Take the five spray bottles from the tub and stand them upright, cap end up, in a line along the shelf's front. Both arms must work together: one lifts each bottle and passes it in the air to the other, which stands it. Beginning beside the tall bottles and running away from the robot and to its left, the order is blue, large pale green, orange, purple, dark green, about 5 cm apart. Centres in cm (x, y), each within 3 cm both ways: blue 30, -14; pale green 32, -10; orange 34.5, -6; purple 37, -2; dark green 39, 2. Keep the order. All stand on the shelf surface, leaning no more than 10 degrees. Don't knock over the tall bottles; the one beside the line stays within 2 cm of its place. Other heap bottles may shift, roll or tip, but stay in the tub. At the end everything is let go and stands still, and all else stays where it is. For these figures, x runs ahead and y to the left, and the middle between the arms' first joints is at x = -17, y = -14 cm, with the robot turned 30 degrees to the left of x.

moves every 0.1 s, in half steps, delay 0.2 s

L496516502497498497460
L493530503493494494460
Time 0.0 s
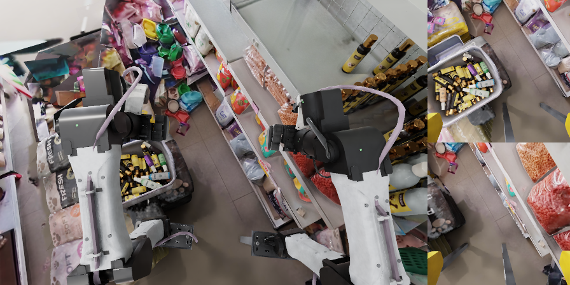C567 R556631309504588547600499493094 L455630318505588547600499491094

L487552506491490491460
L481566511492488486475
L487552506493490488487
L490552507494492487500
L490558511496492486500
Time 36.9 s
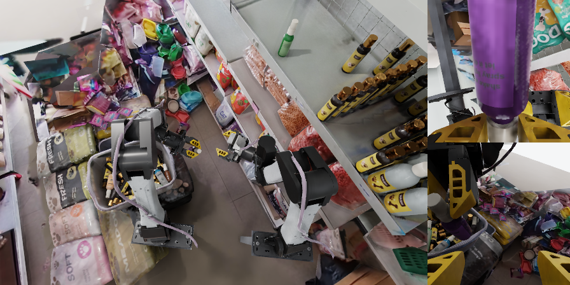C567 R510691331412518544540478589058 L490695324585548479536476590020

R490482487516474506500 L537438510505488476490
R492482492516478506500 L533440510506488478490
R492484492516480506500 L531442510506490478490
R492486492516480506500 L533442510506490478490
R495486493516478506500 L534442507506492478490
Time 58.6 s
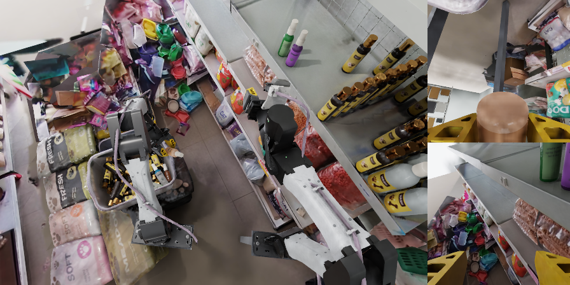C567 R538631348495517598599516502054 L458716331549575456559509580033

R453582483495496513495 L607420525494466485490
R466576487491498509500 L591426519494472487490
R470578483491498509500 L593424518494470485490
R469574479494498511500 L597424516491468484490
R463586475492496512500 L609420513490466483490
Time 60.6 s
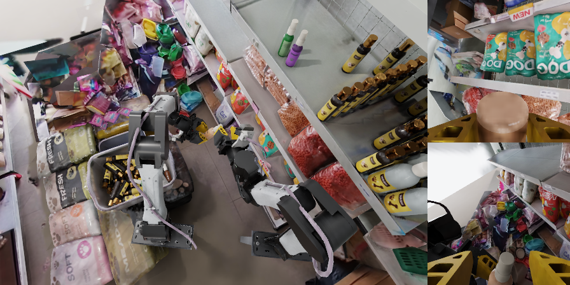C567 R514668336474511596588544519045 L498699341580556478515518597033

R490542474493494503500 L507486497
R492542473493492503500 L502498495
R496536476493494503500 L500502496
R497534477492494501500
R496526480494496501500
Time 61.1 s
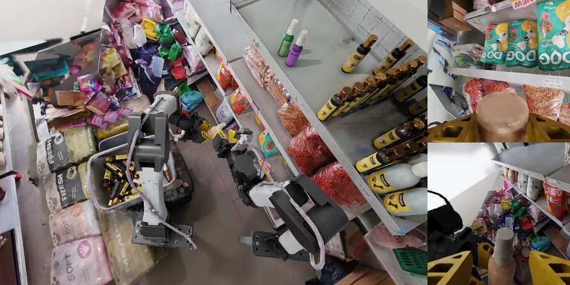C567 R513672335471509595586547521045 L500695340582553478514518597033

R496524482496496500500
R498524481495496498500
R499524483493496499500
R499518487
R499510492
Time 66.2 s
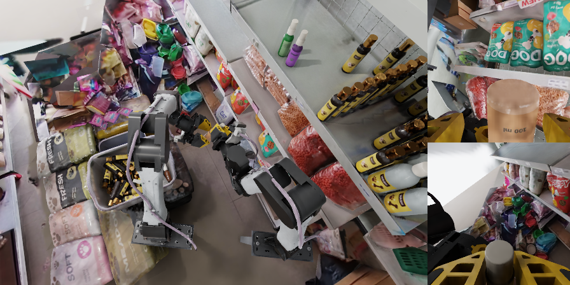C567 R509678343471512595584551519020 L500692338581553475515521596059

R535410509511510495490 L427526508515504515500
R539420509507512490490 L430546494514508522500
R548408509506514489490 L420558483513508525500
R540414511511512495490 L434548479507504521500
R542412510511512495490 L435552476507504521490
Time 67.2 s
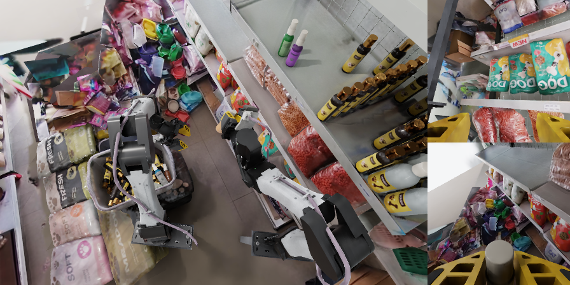C567 R519655345481518596592537511020 L476702336569570482517509598050

R553408507508516488490 L423568464507506525500
R544414505512514493490 L438552468503504521500
R544412505512514493490 L438550468503506523500
R549418502506516489490 L435556467507506525500
R556406504505518487490 L424566462508506527500
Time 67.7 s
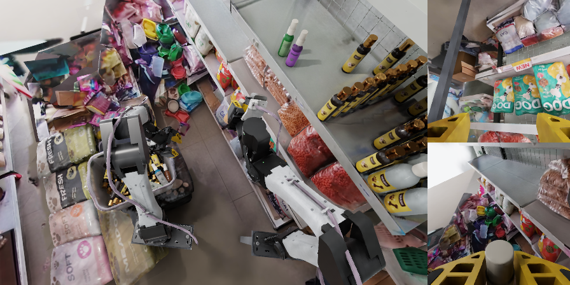C567 R524643347487518597595530507020 L466712332560578485519505598050

R547414501510514493490 L439550466503504521500
R549410502512514493490 L438552464501504522500
R553418501506514489490 L434558466506506524500
R558408503505516487490 L425566459505506526500
R548416499509514491490 L439550461501504522500
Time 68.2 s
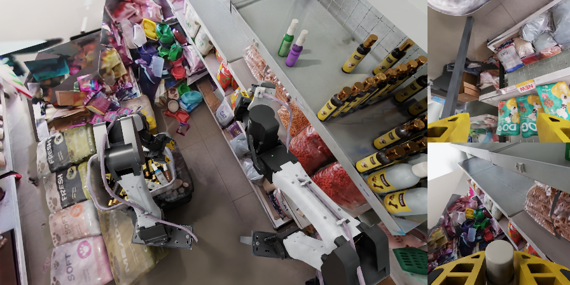C567 R530632349495521598598521501020 L457721328550586489521500598050

R549414498512514493490 L439552461501506522500
R556420497508514488490 L436560460502506523500
R565412499507516486490 L427570454503506527500
R552424499507514490490 L444556453496504521500
R553430501507514490490 L446560447494506520500
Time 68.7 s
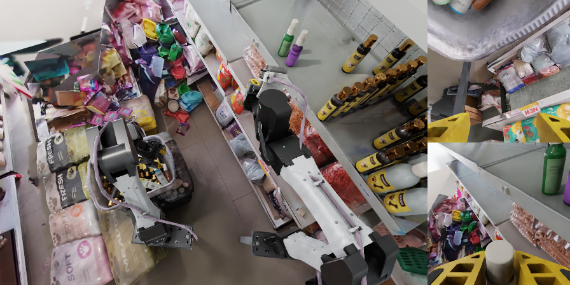C567 R537621351502521598599513495020 L445730325538592497523494597050

R556436504503514488490 L442570449496506521500
R567430508502516486490 L433582442497506523500
R552448508503512488490 L451570439490504517500
R552460510502510490490 L454572435489504516500
R558468513500510489490 L447574440496506519500
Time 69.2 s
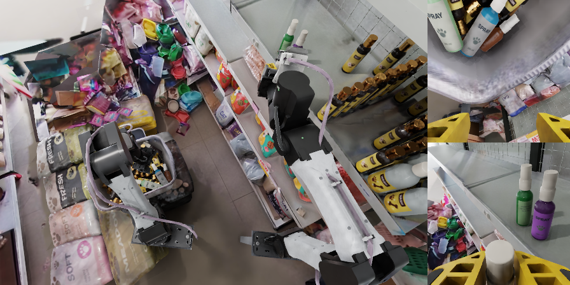C567 R546607352510518598599506488020 L434738323526597504527489596050

R563462518498510490490 L441582436496506519500
R544468511499506494490 L461568432489504514500
R535476511 L470560437486504508500
R535488509 L472556447487502506500
R536492512 L471556449489502505500
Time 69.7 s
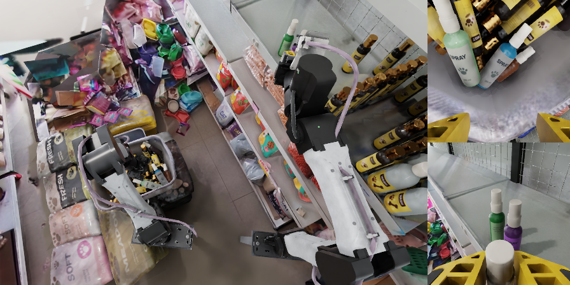C567 R556600355518517597598500481020 L424747318515598509530487594050

R531492510 L473552453489500505500
R523492507 L476544460491502504500
R519494504 L478540466491500504500
R518496505 L480538470490500502500
R518498505 L479538472491500504500
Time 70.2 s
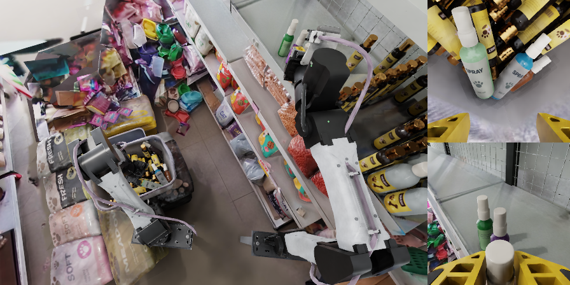C567 R561599357519517597598499481020 L420753314514599508532488594050

R518498505 L476536476493498503500
R519496504 L476536476493498503500
R517494503 L479534477493498503500
R512494503 L482530479493498503500
R509492500 L487526482493498503500
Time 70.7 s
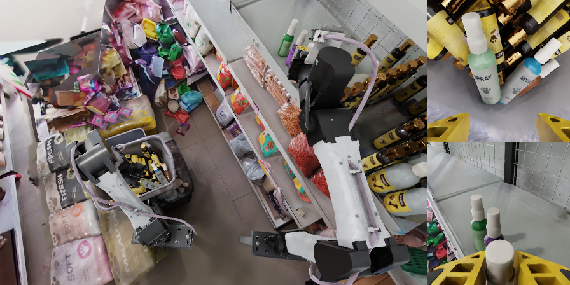C567 R564600358518518597598499482020 L418755312514599507532489594050

R508490499 L487526482493498503500
R508490499 L489526481493498503500
R508490499 L489526481493498503500
R506490499 L492520482493498503500
R504492498 L493510490
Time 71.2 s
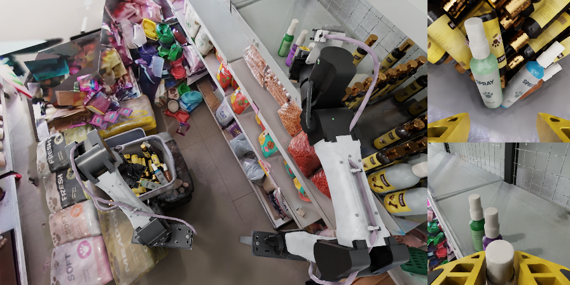C567 R565600359518518597598499482020 L417757311513599506532490594050

R502496499 L495504498
hold
hold
hold
hold
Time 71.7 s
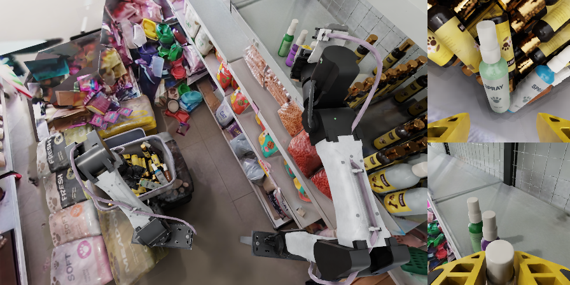C567 R565599359518517597598500482020 L416759310512599504532493595050

hold
R503504507 L502512499493496505500
R507508516 L504524498485492511500
R512516527 L507542497473484518500
R514522536 L512552497467480525500
R512524536 L513556494466478526500
R509518531 L508550488467476525500
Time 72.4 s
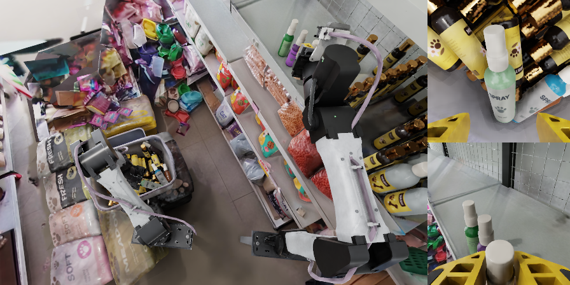C567 R567600361518517597598500481020 L416764310506600496529502596050

R504510520 L501532488477480521500
R503508516 L499524492486486517500
R502508514 L499522494491490510500
R505510515 L503524492494494507500
R503514512 L506520493497496503500
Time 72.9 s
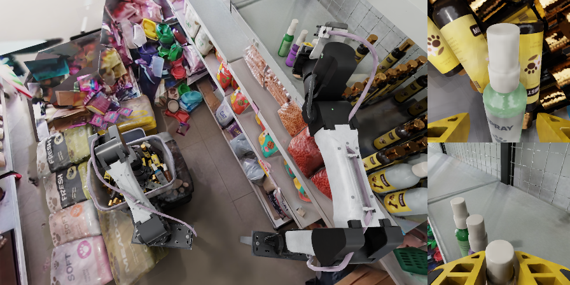C567 R569604366518517597598500481020 L417773309496598481518519596050

R500516511 L507516495
R500518509 L504516500
R499522507 L503512501
R501530506 L504512498
R501536506495498498490 L503512497
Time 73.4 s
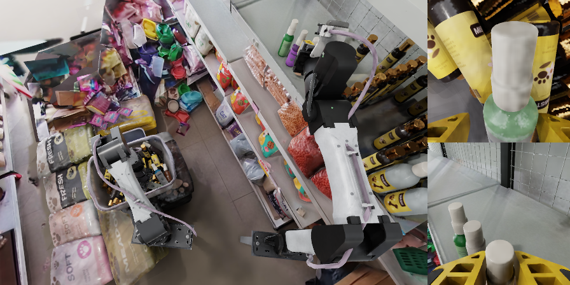C567 R570603367518515597598501482020 L417778307495598479517521596050

R500538504493498499490 L502510499
R498538505490498498490 L503504497
R497532503492500497490
R497532503493500499490
R499532503493500499490
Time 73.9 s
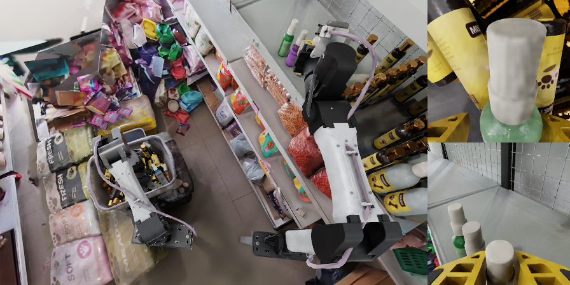C567 R570603368518514597598501482020 L417780307495598479517521596050

R499526503493500499490
R499514503
R498508501
R498508501
R498508501
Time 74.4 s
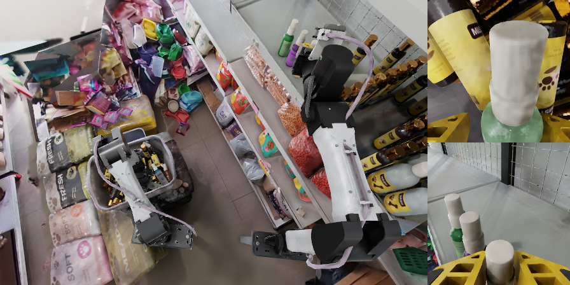C567 R570606368518516597598500482020 L417780307495598479516522596050

R498508501
R499508503
R501508502
R501506502
R498506501
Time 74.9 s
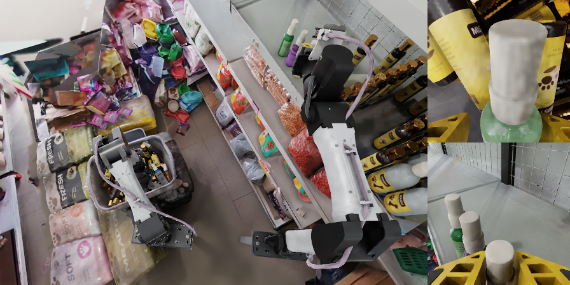C567 R570606368518516597598500482020 L417780307494598479516522596050

R498506501
R501506502
R501506502
R501506502
R500506500
R500506500
R500506500
R501506502
R501506502
R498504501
R498504501
R500502500
R502498499
R500498500500500500534 L501500502500500500460
R500494500500500500534 L501500502500500500460
R500490500503500501523 L500500500500500500464
R500470496509500500500 L498500501500500500464
R499462494512500501500 L500500500498500501464
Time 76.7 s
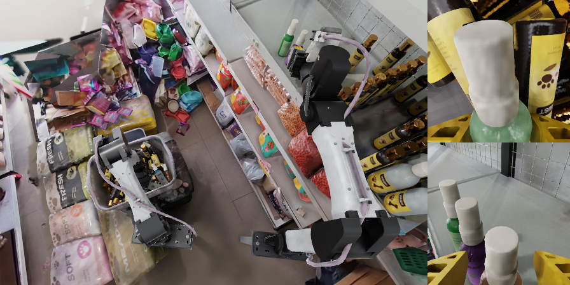C567 R570610368518521596598499482052 L418780307494598479516522596036

R499462494512500501500
R497462488512500501500 L499492503
R495462483511500500500 L498482505
R494466472509500500500 L499466507
R491466465509500500500 L500450509
R486466454509500500500 L499430513
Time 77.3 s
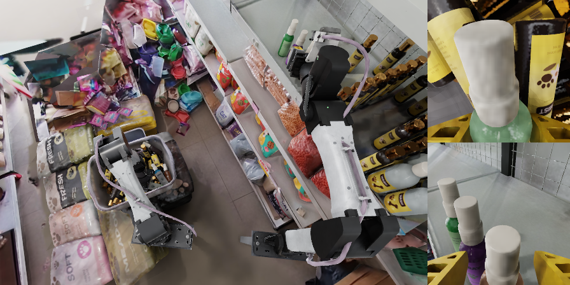C567 R570610369518521596598499482052 L418779307494598479516522596036

R482470449507500501500 L499420518502502499490
R478480446505500502500 L501412522511512495490
R475488443501498502500 L502410525520524491490
R466506447496490506500 L507408530526534484490
R459520452491484510500 L510408533530542478490
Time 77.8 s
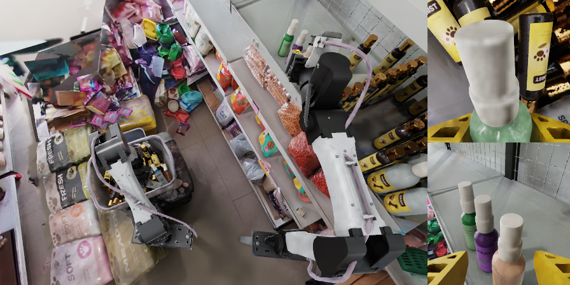C567 R566607361515518597599499484052 L419767307494597478518522596036

R452534460489476514500 L516410532532544477490
R443540466489472514500 L516410530533546476490
R438542468488468516500 L524412529533546476490
R435542467488466516500 L527412527533548475490
R436542469488466518492 L534414527534548474490
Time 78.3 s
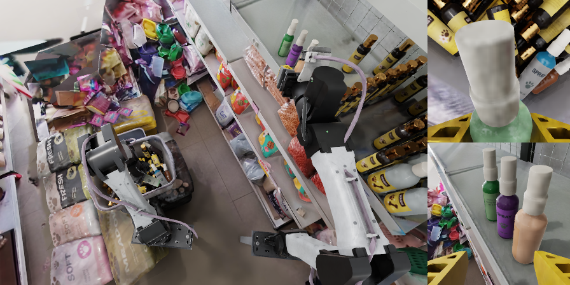C567 R560614354505527596600502495052 L422750311501600494542505590036

R433542468488466518492 L535414530537548475490
R434544470486466517500 L540414531537546475490
R432546471486466517500 L545416528537546475490
R434544470486466517500 L550418528537546475490
R434546470486466517500 L553418527539546474490
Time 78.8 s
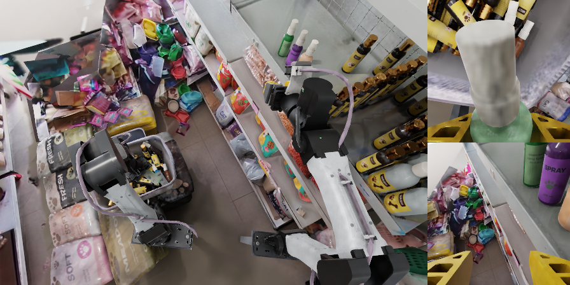C567 R549626351484537592599511513045 L428735313516598507565484574036

R434544470486464517500 L559420529539546474490
R432548471486464517500 L565422528541548475490
R433550473484464518500 L569424528541546475490
R432556475484466518500 L578426527541548473490
R433558477484466518500 L582428527541548473490
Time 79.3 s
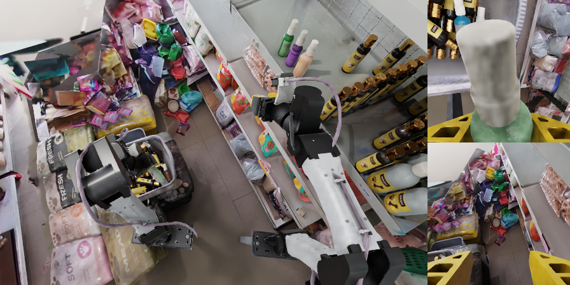C567 R539636346463543582593521530045 L437722316533593517578463551036

R432560475481466517500 L581430525542548472490
R435560476481464517500 L584432526542546472490
R434556475481464517500 L587432523542546471490
R436558474481464517500 L589434522542546471490
R435556472483464516500 L589434522542546471490
